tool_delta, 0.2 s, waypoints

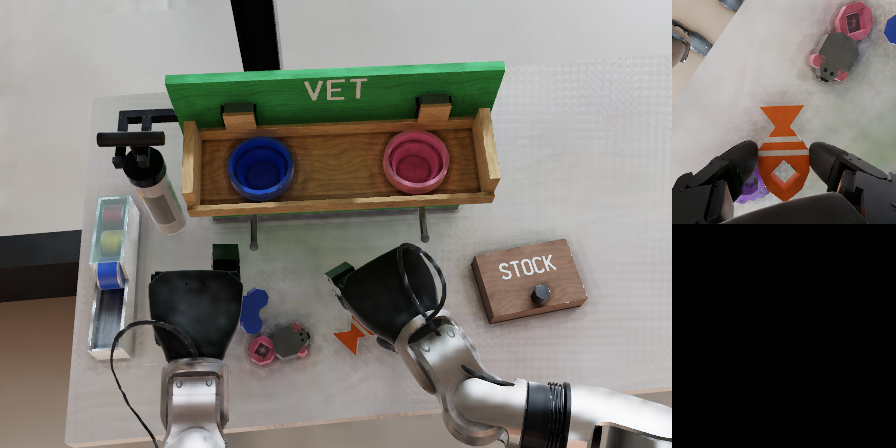R 36 726 239, -11 99 7, -70 -13 70, 37, tips -12 61 129, -14 106 127, -47 42 59. L -126 710 251, -8 92 38, 20 -36 91, 54, tips 11 52 126, 11 116 134, 45 42 55. Camera 776, 0 90 44, 100 0 0

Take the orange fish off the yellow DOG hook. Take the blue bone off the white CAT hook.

R513497510507523514480m500500500 L505495507511485476482t500500500i500500500
